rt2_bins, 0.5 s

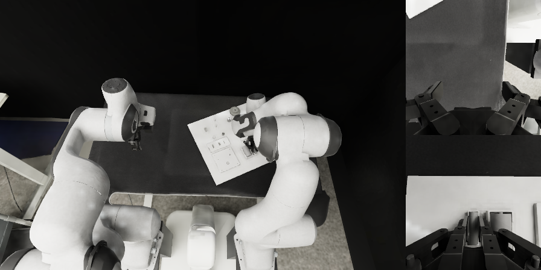R 432 -281 38, -31 -15 -94, -43 90 0, 13. L 329 243 318, 1 0 -100, -100 0 -1, 85. Camera -122 -15 1177, 48 1 -88, 3 -100 1

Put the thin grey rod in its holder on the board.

0 127 128 131 128 128 128 170 128 128 128 128 128 128 0
